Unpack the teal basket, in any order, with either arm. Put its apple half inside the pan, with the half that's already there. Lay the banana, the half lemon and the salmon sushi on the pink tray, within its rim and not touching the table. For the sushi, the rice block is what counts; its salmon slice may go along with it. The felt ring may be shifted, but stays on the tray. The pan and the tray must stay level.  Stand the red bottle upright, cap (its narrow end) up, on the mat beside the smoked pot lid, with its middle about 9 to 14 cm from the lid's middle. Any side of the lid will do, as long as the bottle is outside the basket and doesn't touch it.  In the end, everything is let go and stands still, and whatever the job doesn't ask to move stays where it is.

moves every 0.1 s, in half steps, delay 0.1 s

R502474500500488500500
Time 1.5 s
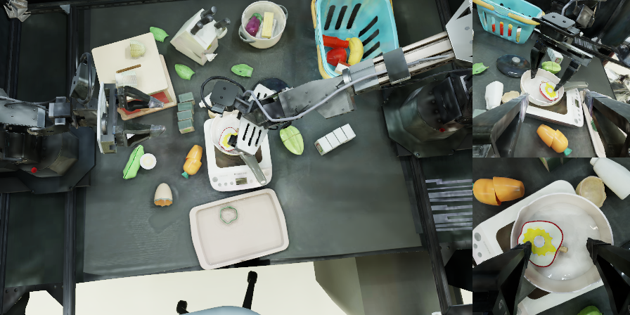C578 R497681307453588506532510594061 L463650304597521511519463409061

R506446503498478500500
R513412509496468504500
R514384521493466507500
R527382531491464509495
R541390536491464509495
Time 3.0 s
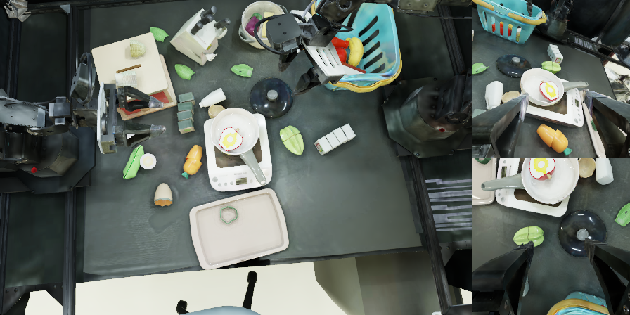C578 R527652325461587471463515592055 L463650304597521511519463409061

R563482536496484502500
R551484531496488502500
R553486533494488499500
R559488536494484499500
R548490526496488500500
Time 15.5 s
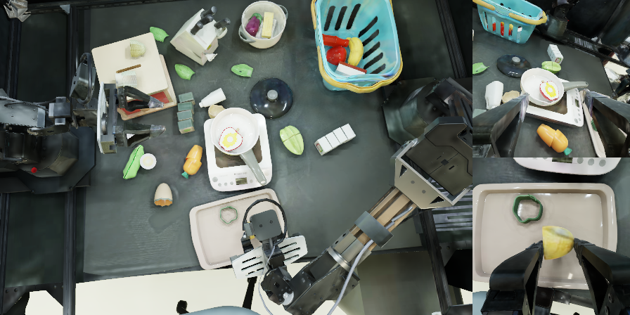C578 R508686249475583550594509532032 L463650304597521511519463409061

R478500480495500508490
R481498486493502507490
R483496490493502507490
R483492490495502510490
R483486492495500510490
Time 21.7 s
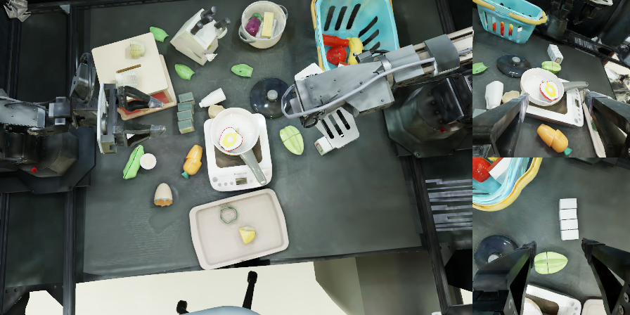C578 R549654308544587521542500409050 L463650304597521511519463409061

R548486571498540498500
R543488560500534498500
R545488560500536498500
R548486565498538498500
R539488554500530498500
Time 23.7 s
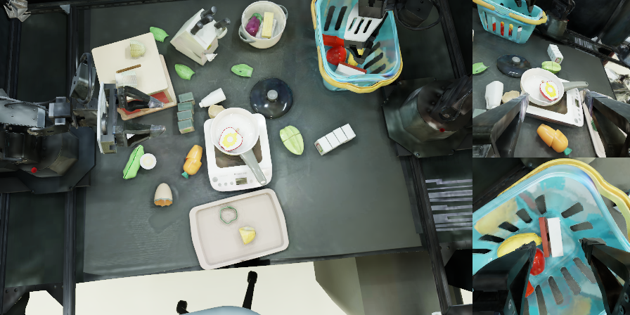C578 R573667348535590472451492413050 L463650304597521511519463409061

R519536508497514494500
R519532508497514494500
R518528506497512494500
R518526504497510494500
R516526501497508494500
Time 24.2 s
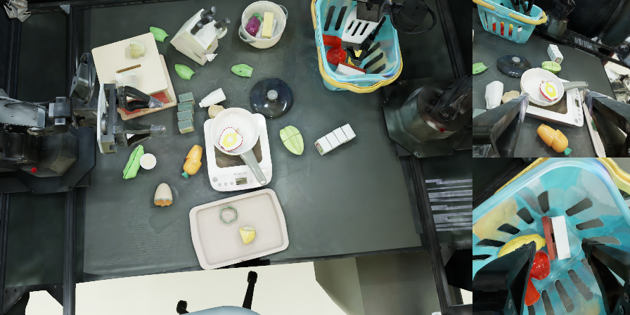C578 R574673349533590470447491416050 L463650304597521511519463409061

R516524501497508494500
R516524499497508494500
R516518499497506494500
R516512499497506494500
R516508499497506494500
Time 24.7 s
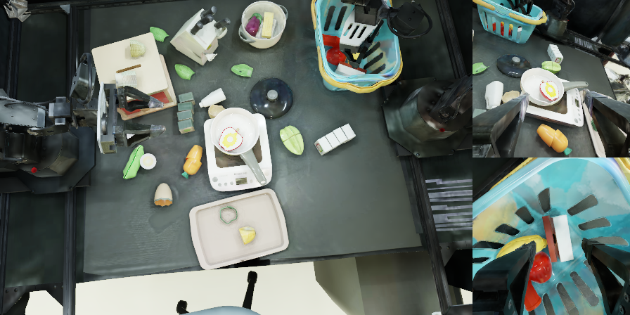C578 R574676349532590470446491416050 L463650304597521511519463409061

R516508499497506494500
R516508499497506494500
R516508499497506494500
R512506499499506494500
R508504499
R504502500
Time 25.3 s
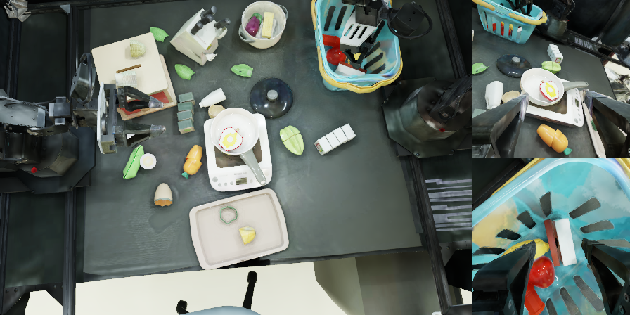C578 R575677349534589468444491418050 L463650304597521511519463409061

hold
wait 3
R496520498498502504500
R492538495495502506500
R492532497497502506500
R495532493497502506500
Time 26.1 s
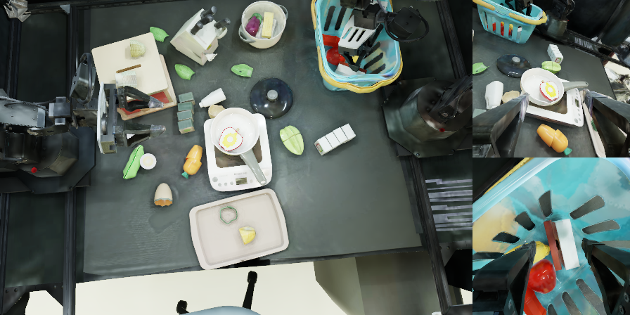C578 R575681349532588466442490419050 L463650304597521511519463409061

R497532492497502506500
R497526494
R499522494
R499522494
R501520494
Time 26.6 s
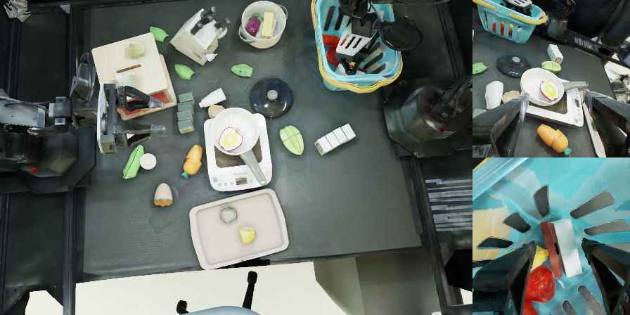C578 R575686348530589465441489420050 L463650304597521511519463409061

R500514496
R501514494
R501516494
R501516494
R501512494
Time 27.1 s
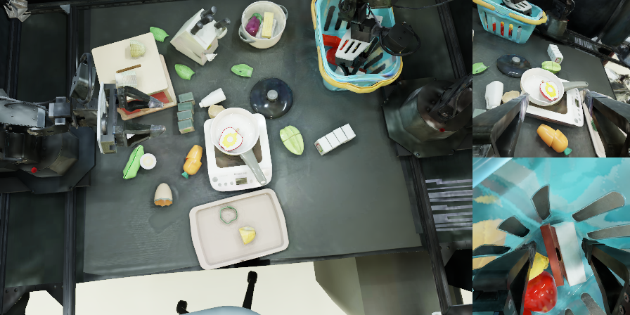C578 R576689347530589465441489420050 L463650304597521511519463409061

R499508494498498502460
R498504496498498502460
R498502498500498502461
R498502498500498502462
R496502498500498502462
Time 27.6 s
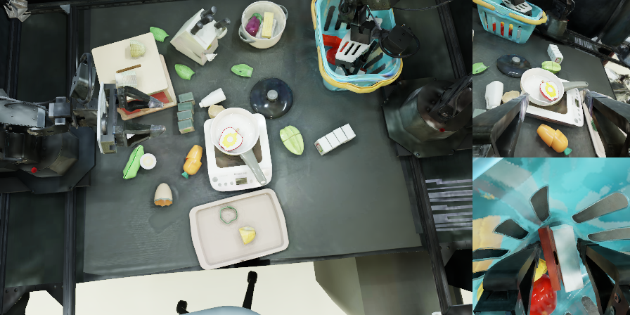C578 R576690347530589464441488420039 L463650304597521511519463409061

R498502498
hold
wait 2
R498478500
R500458500
R500432500
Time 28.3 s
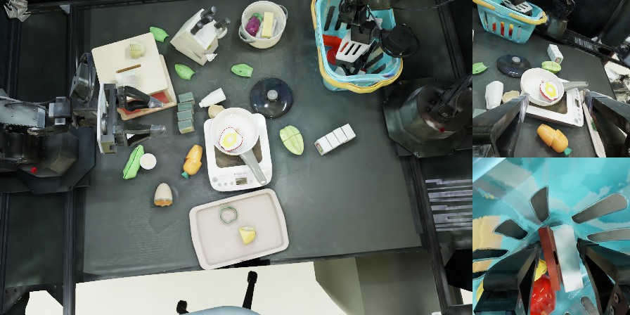C578 R577689346530588464441487420039 L463650304597521511519463409061

R496416504
R490404503504490502490
R488398501504482502490
R484398497504470504490
R483402492504460504490
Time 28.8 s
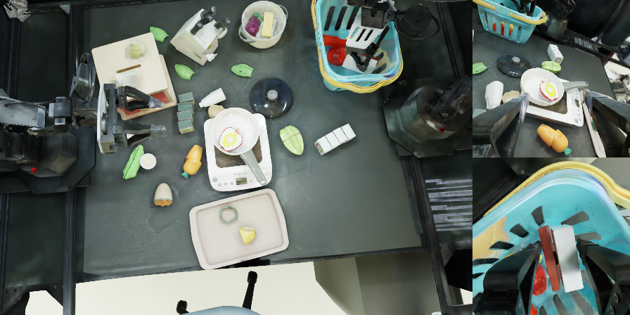C578 R577673345533588465446487417039 L463650304597521511519463409061

R483410492504454504490
R483418490504452504490
R483434490504454502490
R483444490504454502490
R479454484504454502490
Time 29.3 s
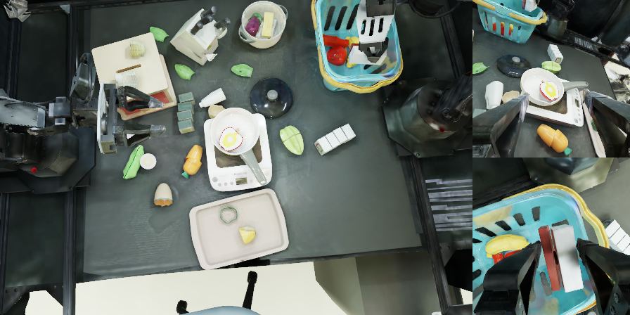C578 R575658343542588477477486404039 L463650304597521511519463409061

R476460482504454504490
R470466473504452504490
R467472469504452504490
R461478462504452504490
R458482458502454504490
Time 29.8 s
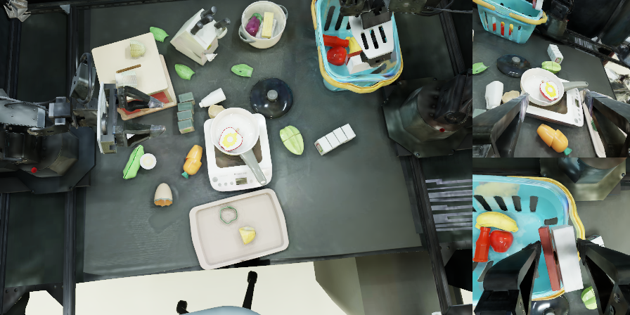C578 R570652337548588493513486402039 L463650304597521511519463409061

R454490454502454504490
R451494447502454504490
R445502443502454504490
R441506438502454504490
R456502458502470504490
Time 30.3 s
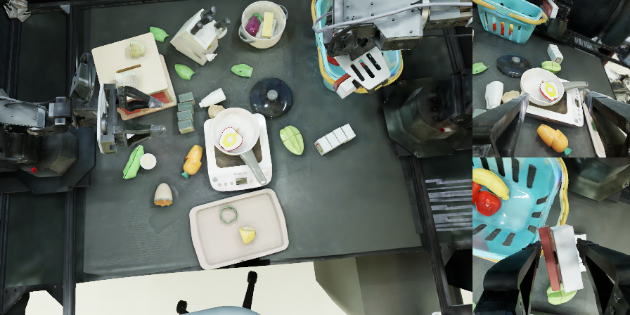C578 R561653324546588511548485414039 L463650304597521511519463409061

R458504456502472504490
R452508451502470504490
R452508449502470504490
R449510445502466504490
R447514445502464504490
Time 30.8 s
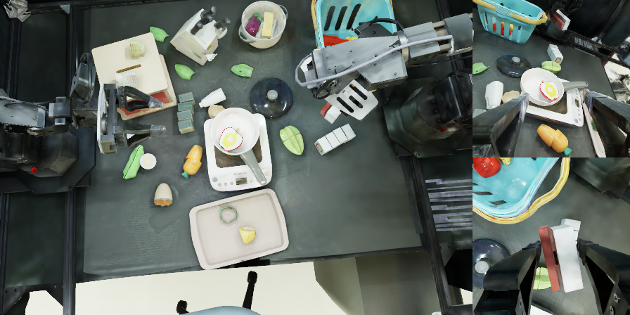C578 R554656315543588519564485424039 L463650304597521511519463409061

R456510456500470504490
R454510452499468506490
R448512449499462506490
R444514437501454506490
R444514433502452504490
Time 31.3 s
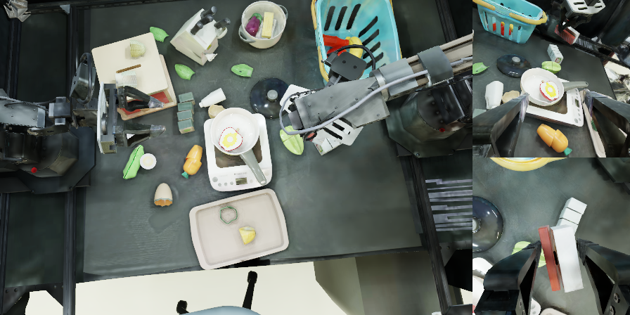C578 R545661305537588529581485444038 L463650304597521511519463409061

R442514432499454506490
R440514432499456506490
R456506456499472506490
R456506454499476506490
R449506447499476508490
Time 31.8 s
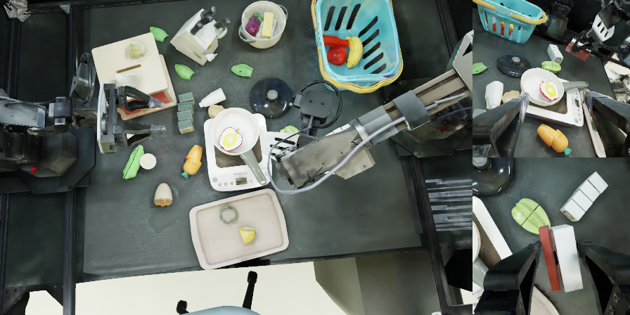C578 R536667292527588539594484470038 L463650304597521511519463409061

R447508441499472508490
R448510433499468506490
R444512433497466506490
R449508441497470506490
R447506439497468508490
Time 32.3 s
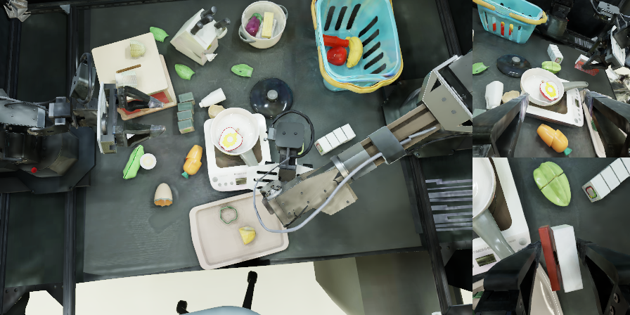C578 R527673281519588543598483491038 L463650304597521511519463409061

R444508437499462508490
R457502448499470508490
R460500452497468508490
R454500450497462508490
R454502450497456508490
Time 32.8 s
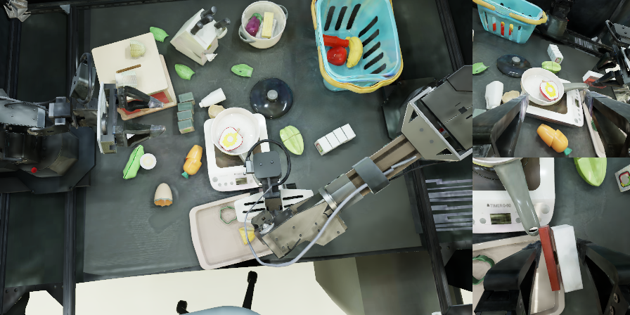C578 R519678271508588546597483515038 L463650304597521511519463409061

R458502450497454508490
R460508454497468510490
R464512456497482510490
R467510463497492508490
R474506474497494508490
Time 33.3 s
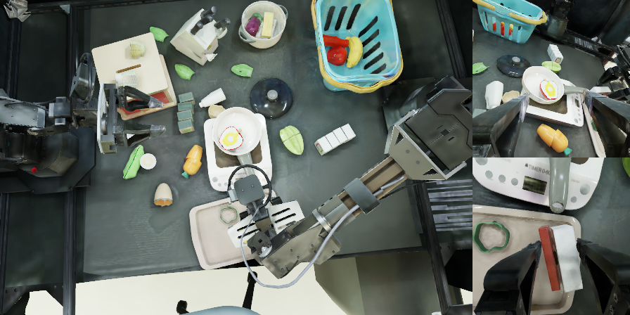C578 R512686263497589546591483538038 L463650304597521511519463409061

R480504480497496508490
R484500482497498508490
R486496483497498508490
R485490485495498510490
R487488485495498510490
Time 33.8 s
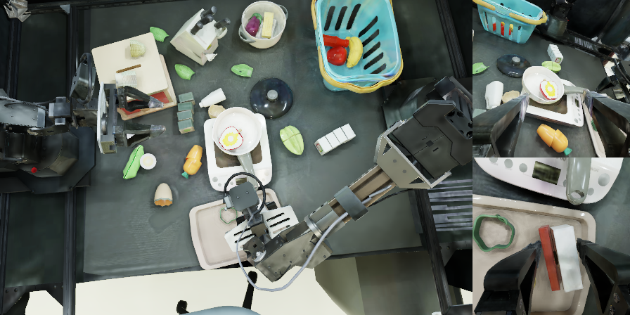C578 R511691261497589546590482539038 L463650304597521511519463409061

R487490487497498510490
R491496489497500508490
R493498489499500506490
R495496491
R495496489497500506490
